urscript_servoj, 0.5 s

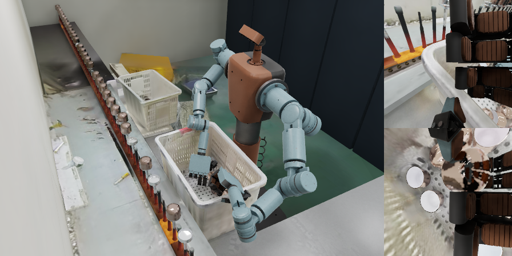R joints 156 -120 -36 31 -101 18 18, 283 85 87, -37 -54 -75, -71 -36 60, 37, tips -66 -75 104, -80 -125 116, -58 -138 114, -14 -82 63, 5 -92 54. L joints -125 -40 -75 48 -118 -126 -32, 361 421 285, 60 -4 -80, -3 -100 2, 5, tips -72 83 100, -71 112 107, -37 87 75, -12 82 61, 8 91 53. Camera 784 1241 1264, -28 -78 -56, -94 34 0
servoj([2.7224, -2.1000, -0.6299, 0.5415, -1.7610, 0.3135, 0.3065]) # right
rq_move(190) # right
set_thumb([-0.066, -0.075, 0.104]) # right
set_index([-0.080, -0.125, 0.116]) # right
set_middle([-0.058, -0.138, 0.114]) # right
set_ring([-0.014, -0.082, 0.063]) # right
set_little([0.005, -0.092, 0.054]) # right
servoj([-2.1817, -0.6991, -1.3093, 0.8435, -2.0609, -2.2037, -0.5522]) # left
rq_move(247) # left
set_thumb([-0.072, 0.083, 0.100]) # left
set_index([-0.071, 0.112, 0.107]) # left
set_middle([-0.037, 0.087, 0.075]) # left
set_ring([-0.012, 0.082, 0.061]) # left
set_little([0.008, 0.091, 0.053]) # left

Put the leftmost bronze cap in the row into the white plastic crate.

servoj([2.7178, -2.1184, -0.7153, 0.5130, -1.8539, 0.4040, 0.4646]) # right
rq_move(255) # right
rq_move(255) # left
set_little([0.008, 0.092, 0.053]) # left
